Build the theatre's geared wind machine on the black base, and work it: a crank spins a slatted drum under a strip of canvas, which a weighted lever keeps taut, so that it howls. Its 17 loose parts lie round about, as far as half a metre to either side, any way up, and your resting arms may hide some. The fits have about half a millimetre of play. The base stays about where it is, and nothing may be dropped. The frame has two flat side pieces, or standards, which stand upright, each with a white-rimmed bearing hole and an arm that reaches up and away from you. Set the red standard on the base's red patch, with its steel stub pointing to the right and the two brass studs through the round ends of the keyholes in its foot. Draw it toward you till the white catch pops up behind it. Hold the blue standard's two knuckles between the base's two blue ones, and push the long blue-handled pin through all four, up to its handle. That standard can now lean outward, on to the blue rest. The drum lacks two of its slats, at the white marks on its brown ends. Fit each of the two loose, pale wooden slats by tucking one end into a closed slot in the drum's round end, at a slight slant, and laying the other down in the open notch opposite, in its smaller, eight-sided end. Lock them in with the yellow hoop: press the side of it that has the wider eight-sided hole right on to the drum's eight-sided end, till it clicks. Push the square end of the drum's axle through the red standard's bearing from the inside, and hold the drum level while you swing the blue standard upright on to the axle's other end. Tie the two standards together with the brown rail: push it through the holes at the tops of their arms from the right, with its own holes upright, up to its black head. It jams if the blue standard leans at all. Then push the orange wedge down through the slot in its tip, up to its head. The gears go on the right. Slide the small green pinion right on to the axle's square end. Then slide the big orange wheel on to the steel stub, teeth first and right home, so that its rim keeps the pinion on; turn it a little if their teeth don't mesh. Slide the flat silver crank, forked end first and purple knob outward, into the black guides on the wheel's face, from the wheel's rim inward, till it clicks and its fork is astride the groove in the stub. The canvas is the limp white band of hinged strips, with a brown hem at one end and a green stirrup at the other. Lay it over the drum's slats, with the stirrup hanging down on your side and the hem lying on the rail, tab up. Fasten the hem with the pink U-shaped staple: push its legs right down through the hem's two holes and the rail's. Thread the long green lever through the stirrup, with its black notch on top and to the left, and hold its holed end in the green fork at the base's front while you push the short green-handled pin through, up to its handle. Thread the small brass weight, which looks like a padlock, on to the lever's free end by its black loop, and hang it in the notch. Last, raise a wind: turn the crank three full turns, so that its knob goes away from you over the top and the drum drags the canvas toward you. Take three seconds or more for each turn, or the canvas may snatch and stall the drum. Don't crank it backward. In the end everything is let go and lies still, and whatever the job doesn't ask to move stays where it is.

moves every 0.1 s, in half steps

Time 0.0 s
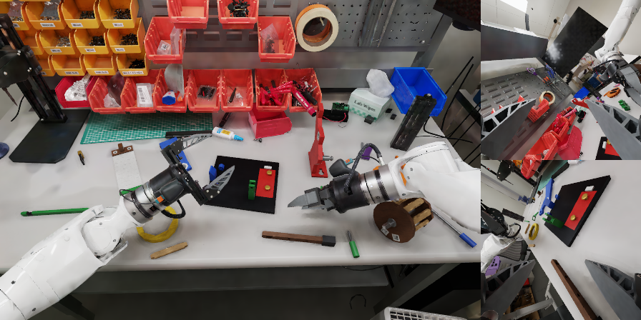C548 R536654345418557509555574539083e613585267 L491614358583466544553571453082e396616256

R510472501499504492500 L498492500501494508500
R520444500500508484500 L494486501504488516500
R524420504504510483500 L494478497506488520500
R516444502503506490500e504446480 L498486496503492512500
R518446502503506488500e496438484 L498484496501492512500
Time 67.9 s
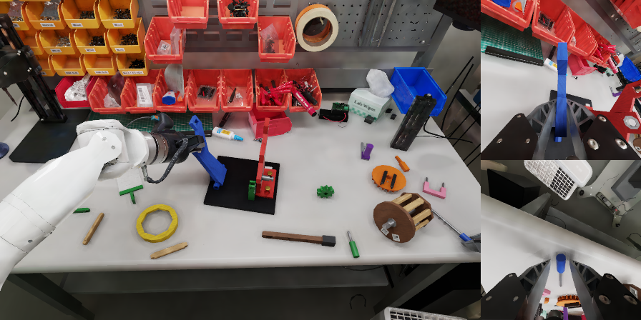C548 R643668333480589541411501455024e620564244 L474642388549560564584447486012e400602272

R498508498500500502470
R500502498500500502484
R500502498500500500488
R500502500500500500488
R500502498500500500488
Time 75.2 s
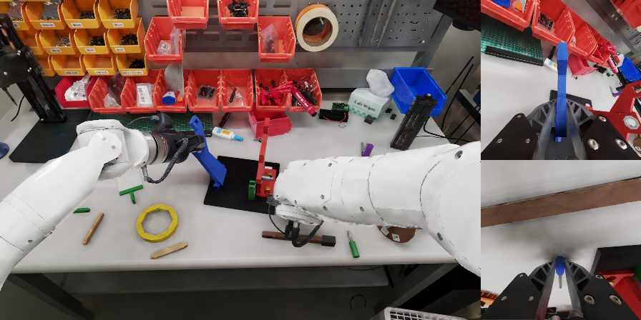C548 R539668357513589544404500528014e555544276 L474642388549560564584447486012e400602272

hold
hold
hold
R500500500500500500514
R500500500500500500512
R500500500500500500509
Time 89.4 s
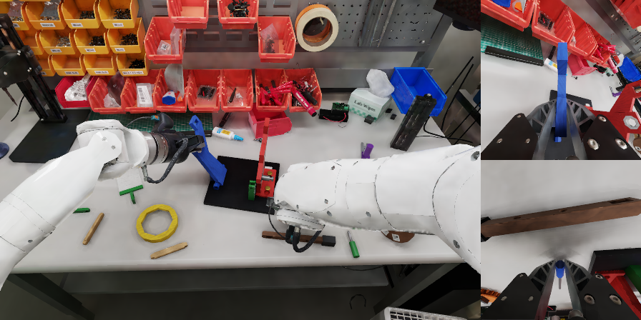C548 R538667353513589544404500527014e555542274 L474642388549560564584447486012e400602272

R500514498
R500510498
R500506500
R500508498
R500500500
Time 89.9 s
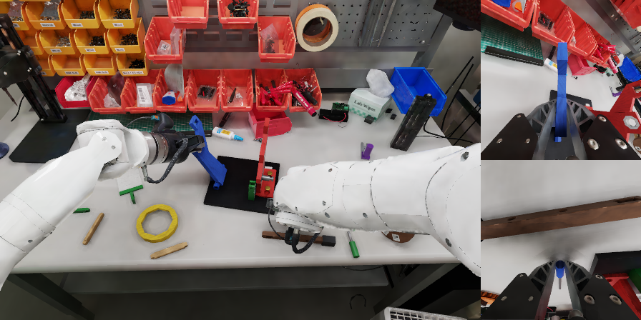C548 R538668354513588545404500527014e555543275 L474642388549560564584447486012e400602272

R500500500
hold
hold
hold
R502500498500500500514
R502500498502500500512
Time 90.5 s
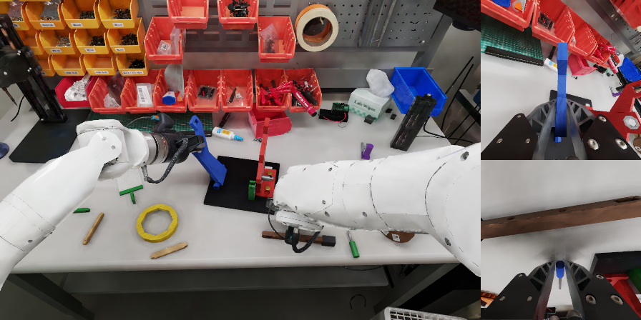C548 R538668354513589545404500527020e555543275 L474642388549560564584447486012e400602272

R500500500502500500509
hold
hold
hold
R497486492
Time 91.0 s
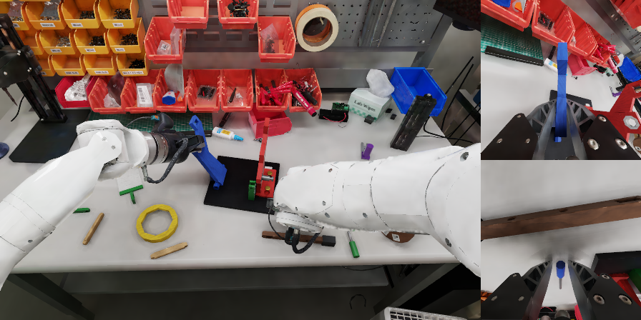C548 R538668353513588545404500527025e555542274 L474642388549560564584447486012e400602272

R497472486
R492448479
R489432473
R490452485
R496480498
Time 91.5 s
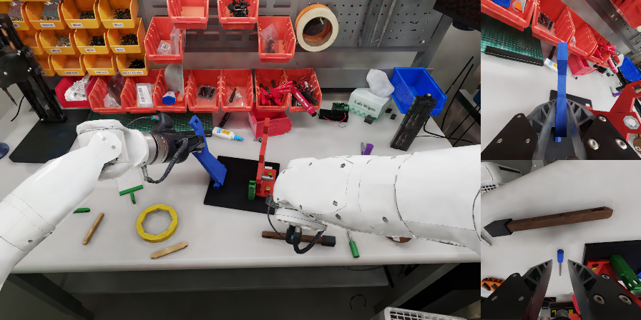C548 R537658349513588546404500527025e556536267 L474642388549560564584447486012e400602272

hold
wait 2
R500500498503516508506
R500502500506530516506
R498504500508532517500
R498506498508532517500
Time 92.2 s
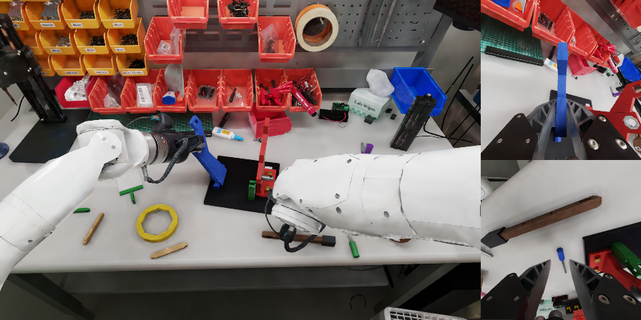C548 R537657350514587547411489545030e558536268 L474642388549560564584447486012e400602272

R498506496506532518500
R498504498506534520500
R496504500508534519500
R496506498508532519500
R496506496508532519500
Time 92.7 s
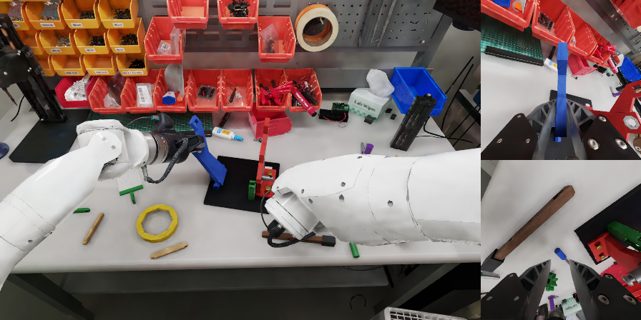C548 R537657350514586550433472568030e562538270 L474642388549560564584447486012e400602272

R498506498508532519500
R496506498506532520500
R498506498506532520500
R496504500508532519500
R498504500508532519500
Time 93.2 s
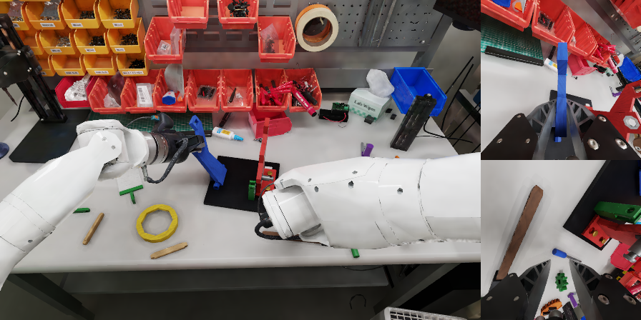C548 R537657350515584552462457581030e569542273 L474642388549560564584447486012e400602272

R498506498508532519500
R498506498508532521500
R496508496506532521500
R498508496506532521500e509510505
R498506498508532521500e498502502
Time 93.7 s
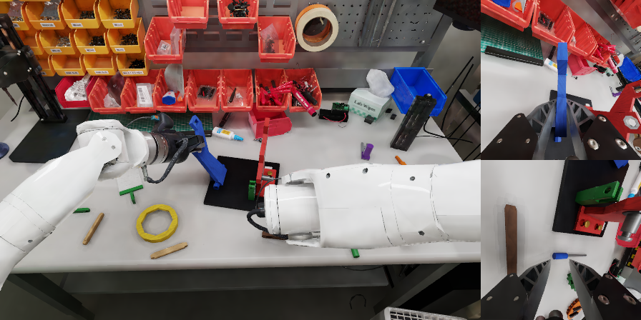C548 R537658350515583554497446584030e575547276 L474642388549560564584447486012e400602272

R504500504510530517500
R502502500508530519500
R500506498508532521500e498502502
R500508498508532521500e482490498
R504500502510530517500
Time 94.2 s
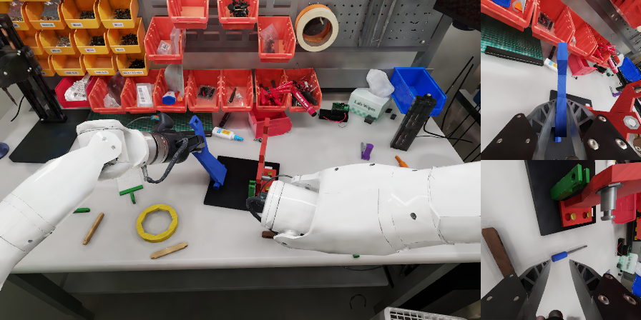C548 R537658351515581556531442575030e575548276 L474642388549560564584447486012e400602272

R504500502508530517500
R500502500508530519500
R500504500510530521500e496500500
R500504498508530521500e498500500
R504502500508530519500
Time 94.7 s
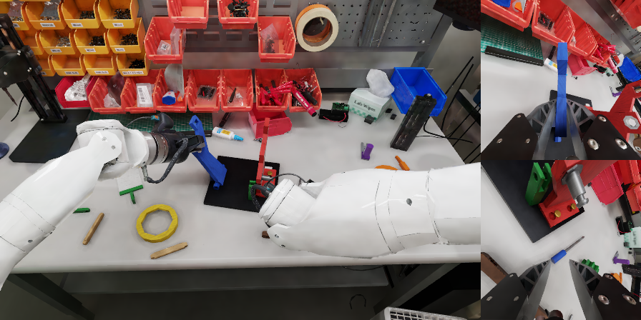C548 R537659351516579559561445557030e575548277 L474642388549560564584447486012e400602272

R500502502510530521500
R502504498508530521500
R502506496508530521500
R500504498508530521500
R500506496508530521500
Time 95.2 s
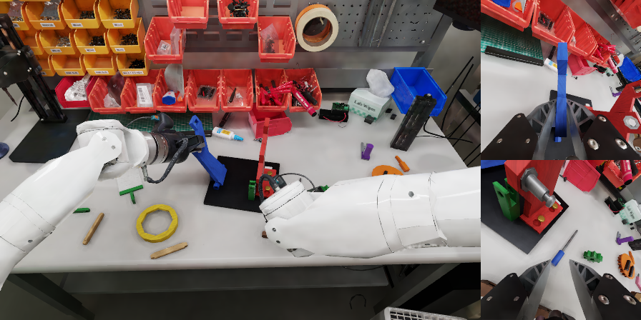C548 R537658352518577561584455532030e578551278 L474642388549560564584447486012e400602272

R500506498508530523500
R500508498508528523500
R500506498508528523500
R500506496508528523500
R500506496508530523500
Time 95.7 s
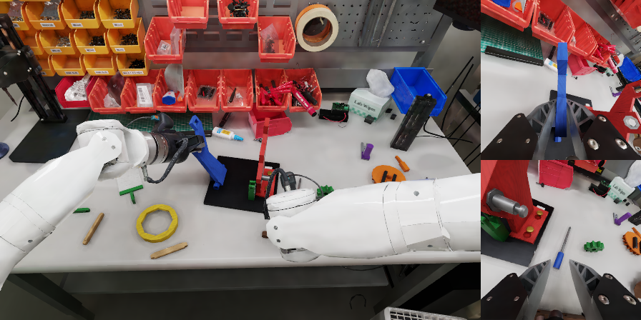C548 R537659352518575564596474504030e581555279 L474642388549560564584447486012e400602272

R502506496506530523500
R500506498506528523500
R500506498508528523500
R500506496508528523500
R500508496508528523500e525536508
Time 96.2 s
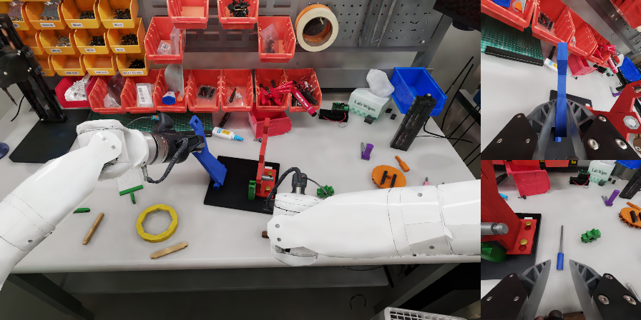C548 R538658352519573566597496476030e584559280 L474642388549560564584447486012e400602272

R502506496503516514500e521528506
R499510494499504506500
R500504496
hold
hold
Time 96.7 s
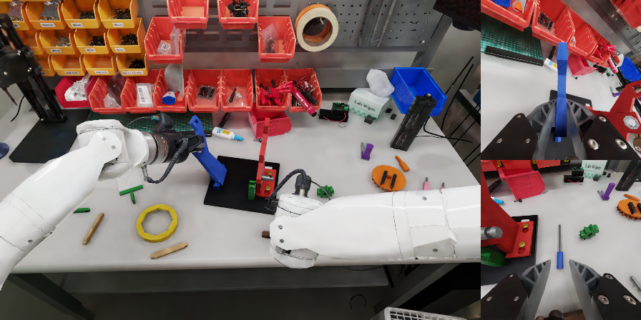C548 R538659352519574565596500472030e587562281 L474642388549560564584447486012e400602272

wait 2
R503524514
R507546527
R510540517
R507530513
R506528521
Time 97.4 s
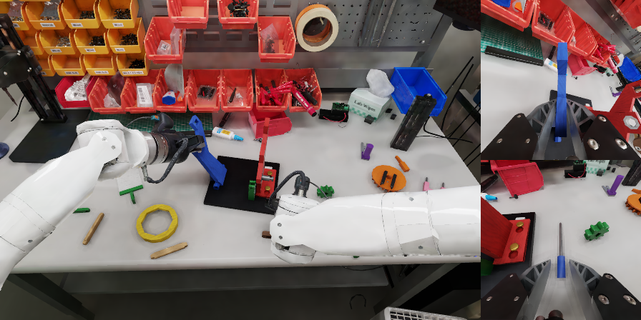C548 R539666357518573566596501472030e586566283 L474642388549560564584447486012e400602272

R507522513498500498470
R504512502498500498470
R500504498500500498485
R500502498500500498488
R500502498500498498488
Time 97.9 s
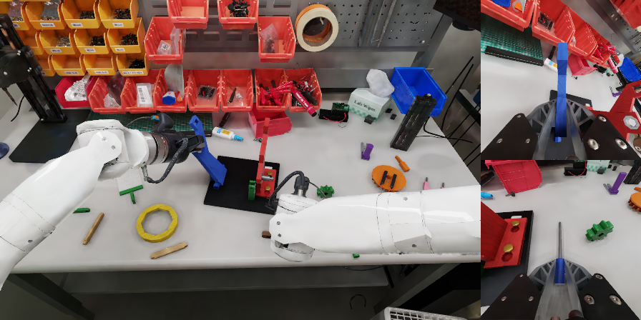C548 R539668358519573565596500472014e585567284 L474642388549560564584447486012e400602272

R500502498500498500488
R500490496
R499476494
R497458486
R492448481
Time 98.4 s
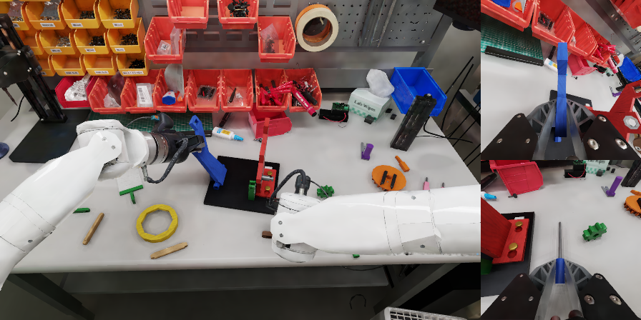C548 R539664355519574565596500473014e586565282 L474642388549560564584447486012e400602272

R493464487
R498482498e508502497
R500494502e506508501
hold
hold
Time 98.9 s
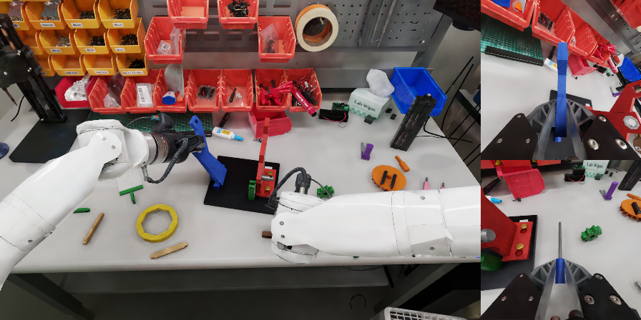C548 R538661354518574565596500473014e588563281 L474642388549560564584447486012e400602272

R500496502
R500496502
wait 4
R481456492
R464414483500498500490
R448388487504494500490
R450388485504494500490
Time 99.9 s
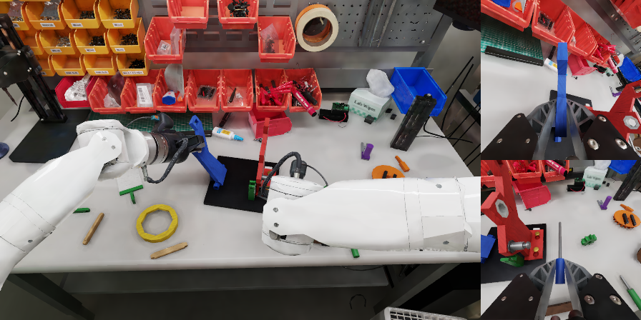C548 R532645351518574565597500474014e586557278 L474642388549560564584447486012e400602272

R442404480504494500490e485472489
R435418476504494502490e476480498
R429454469
R429476471
R431490471502496498490
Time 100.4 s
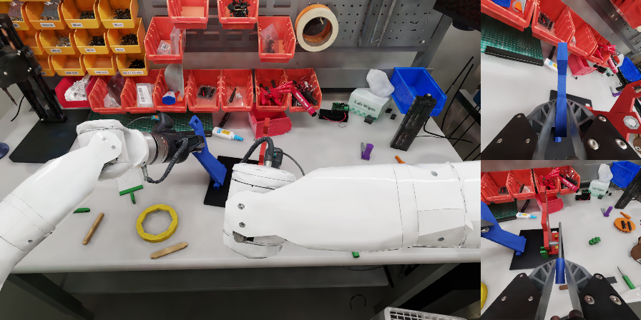C548 R517631344516573567597501476014e579552278 L474642388549560564584447486012e400602272

R431494471
R429498469502496500490
R426502467
R452502479
R452504479500496500490e461508512
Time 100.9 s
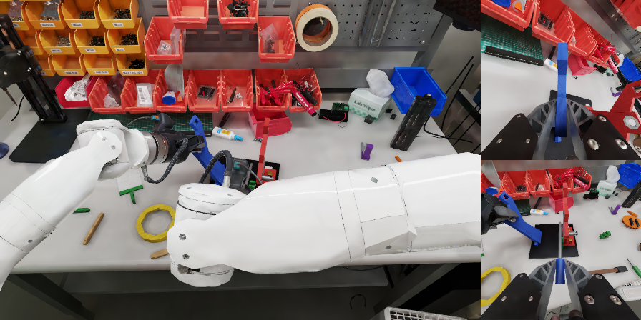C548 R502630338514572568598501479014e566551280 L474642388549560564584447486012e400602272

R441506474e451510511
R426510465500496500490
R451508475
R453516476
R445522475500498500490
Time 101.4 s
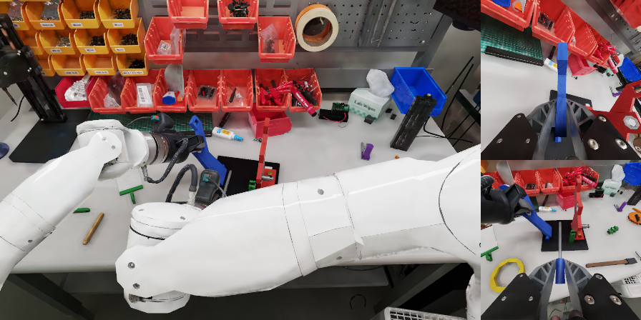C548 R489631332513571569598501480014e554552282 L474642388549560564584447486012e400602272

R432528467
R442544478500496500490
R449560489
R469548495
R487550509
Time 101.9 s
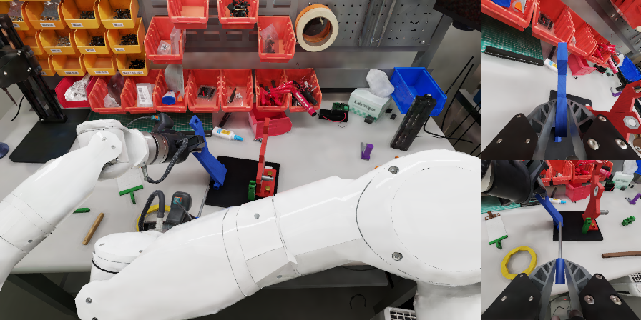C548 R477641329511571570598502482014e542558283 L474642388549560564584447486012e400602272

R497560526
R502556524e494544519
R502556524e498546520
R505562528
R509558525
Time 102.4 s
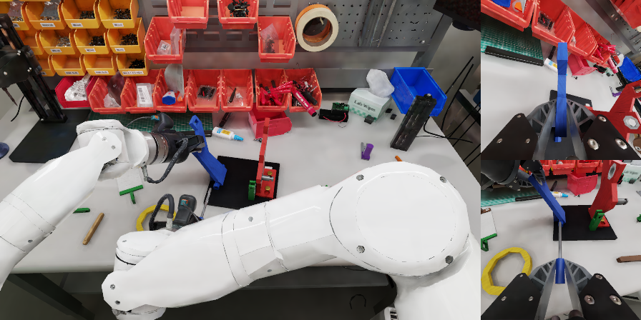C548 R478654337512571570598502482014e541566287 L474642388549560564584447486012e400602272

R505536514
R501530512
R499530514
R503530512
R503524510
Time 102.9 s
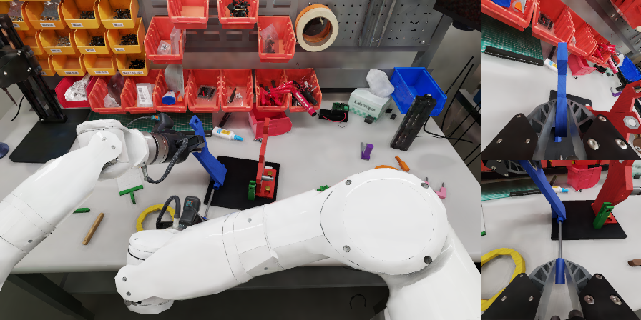C548 R479660341512571570598502482014e540571288 L474642388549560564584447486012e400602272

R501520508
R501518506e503522508
R501518506e503522508
R502520504
R503516508
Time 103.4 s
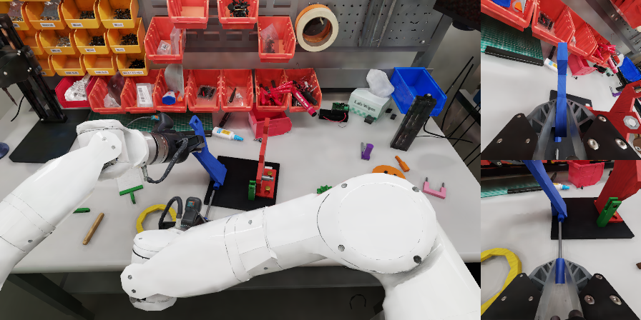C548 R479664343512571570598501482014e541574289 L474642388549560564584447486012e400602272

R503514506
R502508502
R500504500
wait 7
L498500500
L496502500
hold
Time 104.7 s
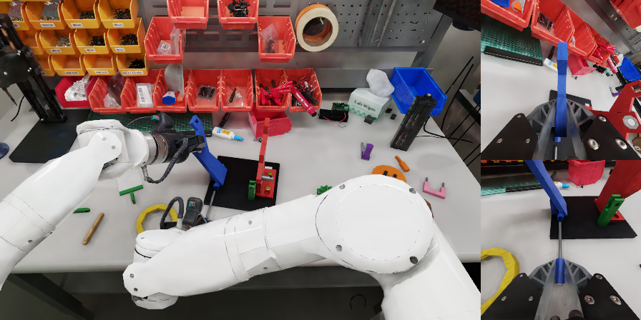C548 R479665343512571569598501482014e540575289 L475642388549560564584447485012e400602272

L496502500
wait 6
R503500506500498498490
R505500510
R507498511
R507496511
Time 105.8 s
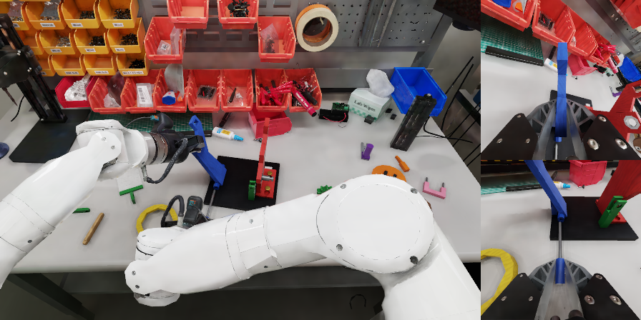C548 R479665344512571569599500483014e541575290 L474642388549560564584447486012e400602272

R505496512
R505498512
R505498512
R505498514
R506498520
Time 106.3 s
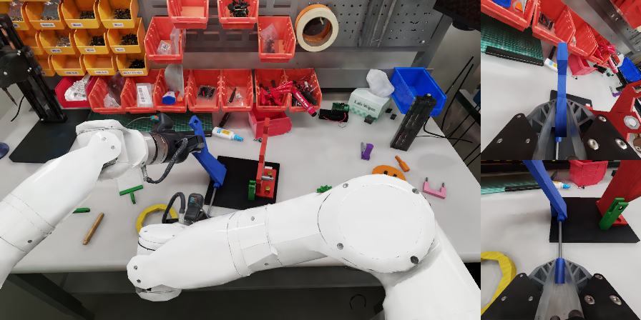C548 R480665346512571569599500483014e541575290 L474642388549560564584447486012e400602272

R506496518
R503498512
R503498510
R503498512
R503498512
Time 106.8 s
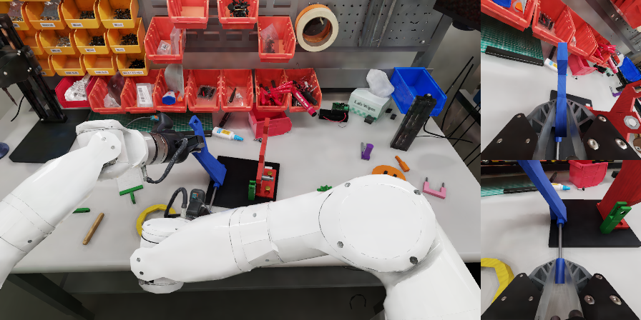C548 R480665349512571569599500483014e542576290 L474642388549560564584447486012e400602272

R503498514
R504498516
R504498516
R504498516
R504498516
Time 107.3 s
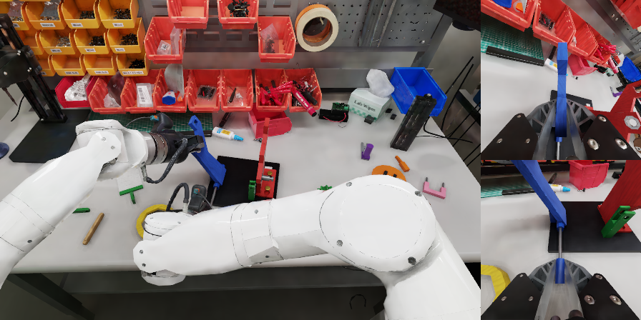C548 R481665351512571569599500483014e542576290 L474642388549560564584447486012e400602272

R504498516
R504498518
R504496522
R500500500500500500490
R500500500
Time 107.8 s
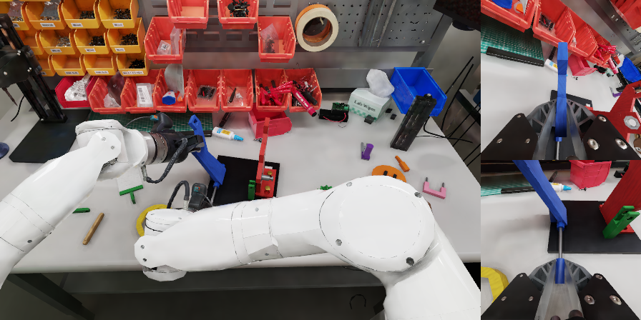C548 R481666352512572569599500484014e542577290 L474642388549560564584447486012e400602272

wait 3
R503496506
R503492510
R504492516
R504492520
R506492523
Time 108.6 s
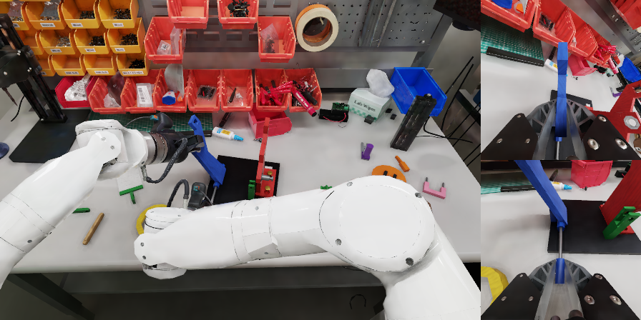C548 R481666352512573568599498484014e542577290 L474642388548560564584447486012e400602272

R500500500500500500490
R500500500
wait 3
R501496506496500502490
R503492510492500505490
R504492516494502505490
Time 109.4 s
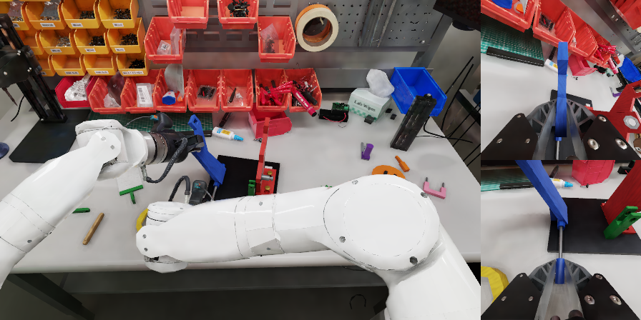C548 R481666353511575565599499485014e543577291 L474642388548560564584447486012e400602272

R504492520
R504492524e513516505
R500500500500500500490
R500500500
hold
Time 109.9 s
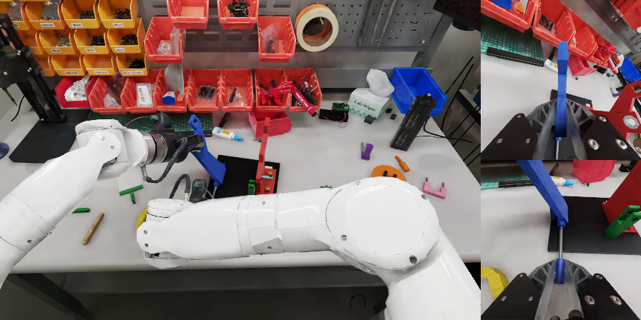C548 R481666353511576564599498485014e544579291 L474642388549560564584447486012e400602272

hold
hold
R503494506496500502490
R503490510492500505490
R504492516494502505490
R504492524
